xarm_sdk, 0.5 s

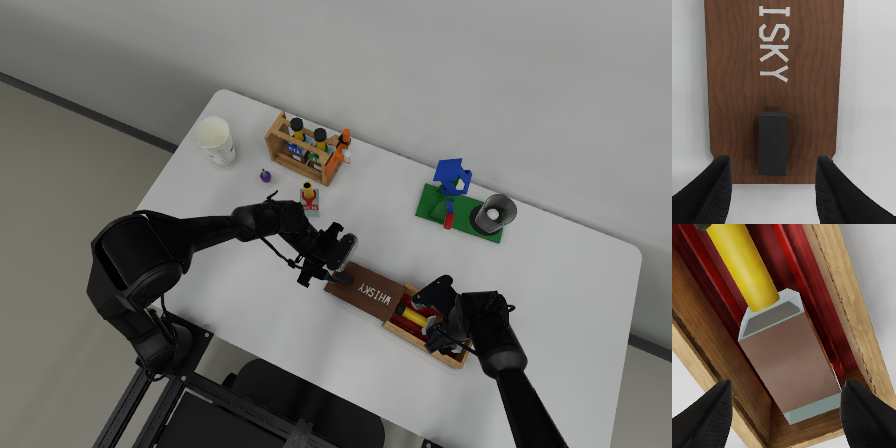R 254 -203 90, -3 -8 -100, 86 -51 1, 55. L 277 58 67, -4 -51 -86, -100 9 -1, 40. Camera 109 -19 869, 31 14 -94, 42 -91 0
right.set_servo_cartesian([253.7, -202.7, 89.7, 179.3, 4.7, 59.1])
right.set_gripper_position(471)
left.set_servo_cartesian([276.8, 57.6, 67.2, -179.6, -31.1, -95.5])
left.set_gripper_position(341)

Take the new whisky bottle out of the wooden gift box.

right.set_servo_cartesian([255.2, -188.1, 89.9, 179.3, 9.2, 77.3])
right.set_gripper_position(477)
left.set_servo_cartesian([276.8, 57.6, 67.1, -179.5, -31.0, -95.5])
left.set_gripper_position(339)
